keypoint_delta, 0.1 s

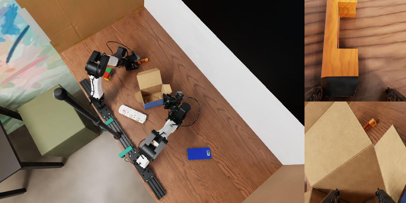R 105 1173 416, -41 26 87, 74 65 15, 30. L -111 1334 725, 66 72 22, 35 -3 -94, 50. Camera 1349, 1 95 31, 100 -1 0

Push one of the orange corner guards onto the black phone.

R508484469512513506527520497 L510500512502498506496494513
